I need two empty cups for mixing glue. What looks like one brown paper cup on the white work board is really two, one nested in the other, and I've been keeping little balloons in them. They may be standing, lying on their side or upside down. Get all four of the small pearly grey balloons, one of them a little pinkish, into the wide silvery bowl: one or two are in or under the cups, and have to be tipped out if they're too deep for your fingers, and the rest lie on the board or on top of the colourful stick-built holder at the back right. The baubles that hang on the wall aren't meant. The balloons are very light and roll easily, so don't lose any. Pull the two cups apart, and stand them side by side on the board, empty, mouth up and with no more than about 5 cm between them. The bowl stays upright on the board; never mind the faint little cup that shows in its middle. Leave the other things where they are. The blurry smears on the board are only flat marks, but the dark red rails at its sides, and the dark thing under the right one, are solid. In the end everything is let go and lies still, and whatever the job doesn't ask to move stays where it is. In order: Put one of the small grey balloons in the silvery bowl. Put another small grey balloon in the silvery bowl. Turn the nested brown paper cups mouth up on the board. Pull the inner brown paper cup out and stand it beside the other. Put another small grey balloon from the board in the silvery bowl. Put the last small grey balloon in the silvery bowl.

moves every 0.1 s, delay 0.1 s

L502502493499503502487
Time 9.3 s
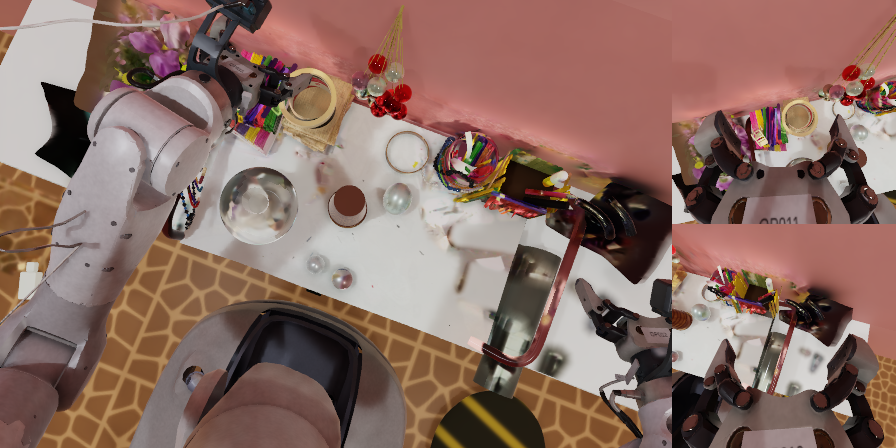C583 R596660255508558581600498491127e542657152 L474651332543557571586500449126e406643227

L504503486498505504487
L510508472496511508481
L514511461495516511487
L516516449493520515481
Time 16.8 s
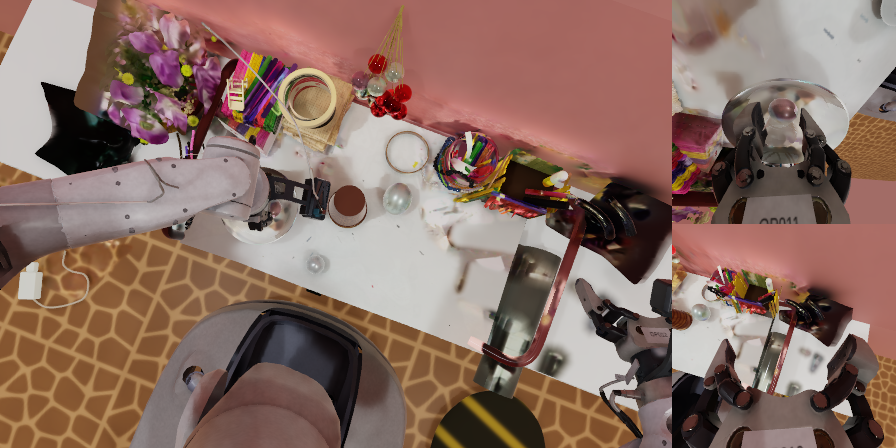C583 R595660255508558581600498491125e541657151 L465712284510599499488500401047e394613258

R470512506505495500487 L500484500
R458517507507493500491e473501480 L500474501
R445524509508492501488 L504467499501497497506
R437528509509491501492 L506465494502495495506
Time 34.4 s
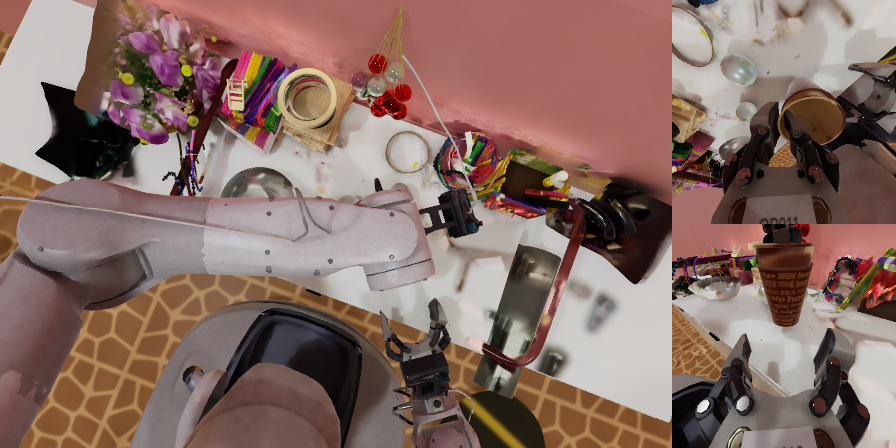C583 R525702243475504597597500525089e523650122 L521689267518598506531500405004e433616260

L500512500e502497501
L499515499e502497501
L498515502
L499512500
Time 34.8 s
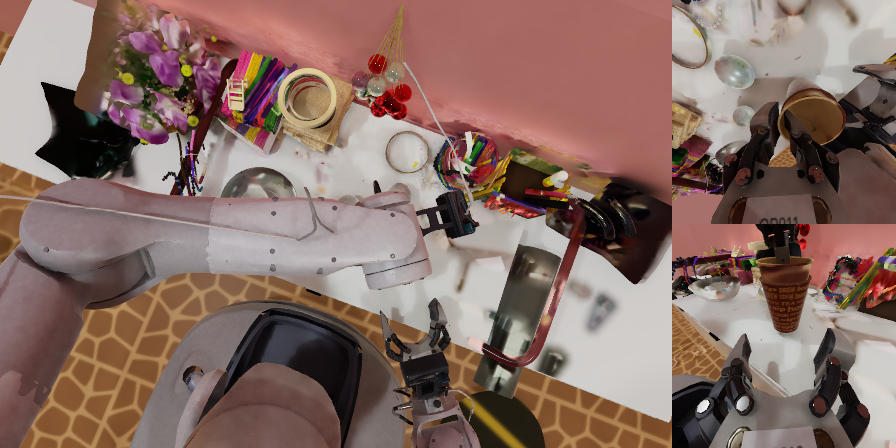C583 R525702243475504597597500525089e523650122 L521693267518598506531500405004e434616260

L500511499
R500500504 L500508499500500500522
R499501508 L499505499500500500522
R497503517 L499503499500500500516
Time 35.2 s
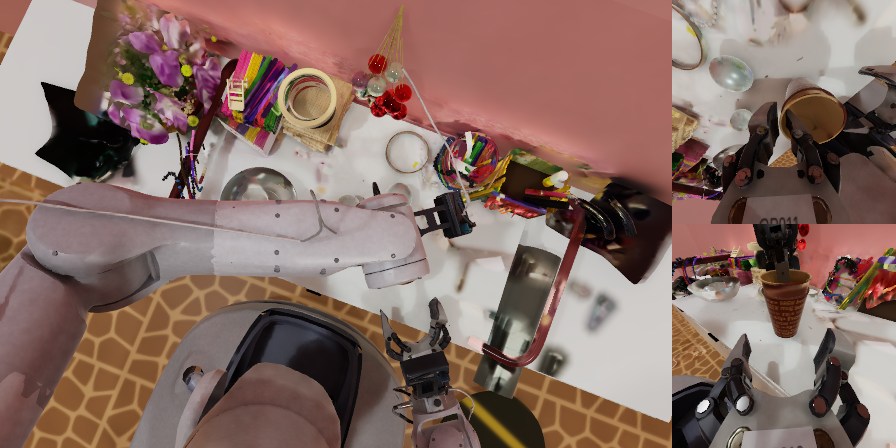C583 R526702244476504597597500524089e523651123 L521696267518598506531500405015e434616259

R494504524 L499502500e501495503
R492503530 L499500500e501493504
R491503533 L500497502
R492502530 L501494500
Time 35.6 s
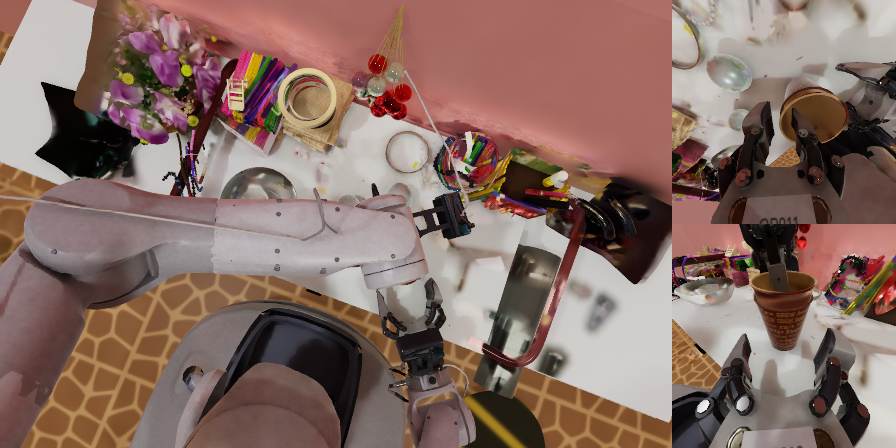C583 R524703254476504597597500524089e522654130 L521697267518598506531500405024e434615260

R493500525 L501492499
R496500515500500500480 L500491500
R497500509500500500480 L501490501
R498502503500499500487 L501492501
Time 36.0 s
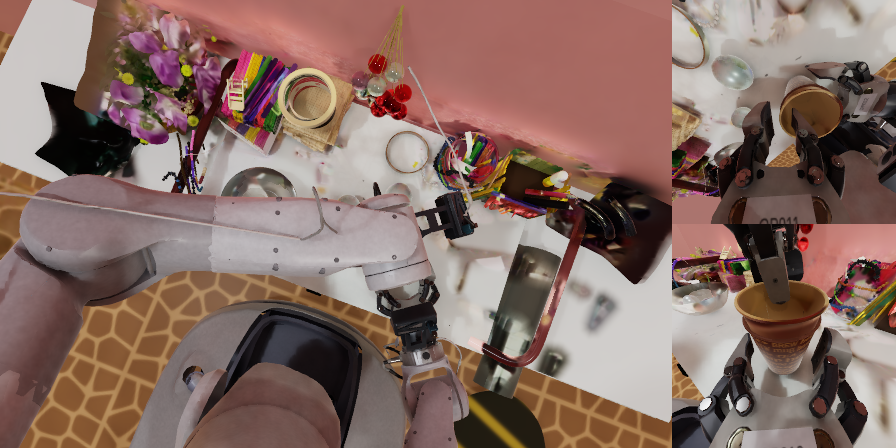C583 R522703263476504597597500524077e522656137 L521694266518598506531500405024e434614261

R498501501 L501494500
L500497500e501493504
Le501494503
L500499502
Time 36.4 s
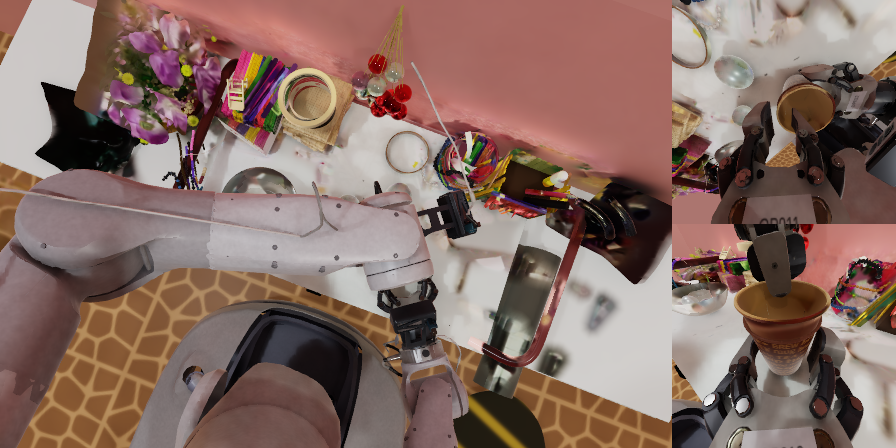C583 R522703263476503597597500524070e522656138 L522692266518598505531499405024e434612262

hold
hold
hold
hold
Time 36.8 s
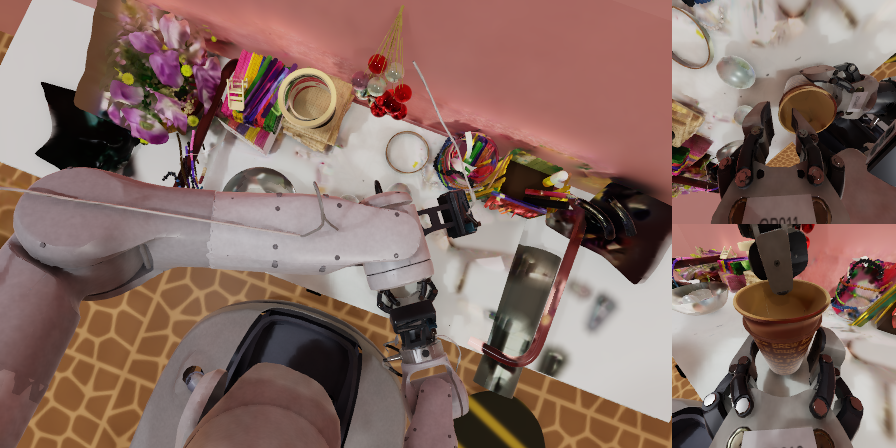C583 R521704263475503597597500525070e522656138 L522692267518598506531500405024e434612262

L500500501
L500500503
L500500504
L501499505
L501499503500500500476
L501498501500500500476
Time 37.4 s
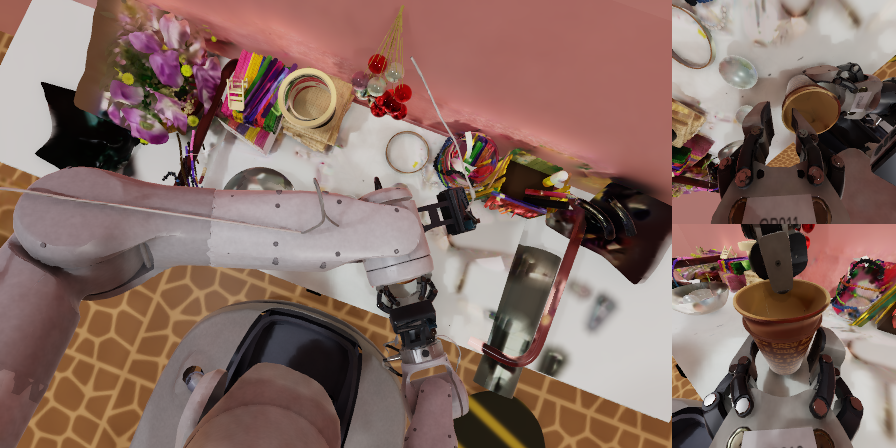C583 R521704263475503597597500525070e522656138 L521692268517598506531500405019e434611262

L501499500500500500487
Le501495503
L501497500e501493504
L501495501
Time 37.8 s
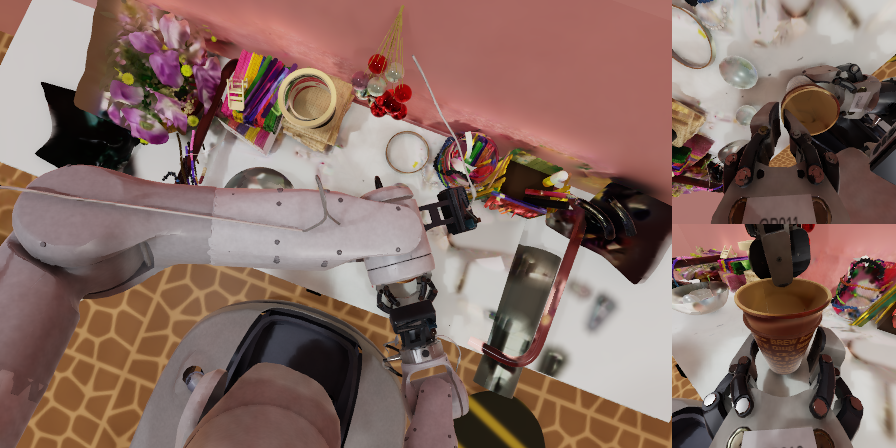C583 R521704263475504597597500525070e522656138 L521692268517598505531500405003e435610263

L501489500
L500483500
L501473501
L501466501
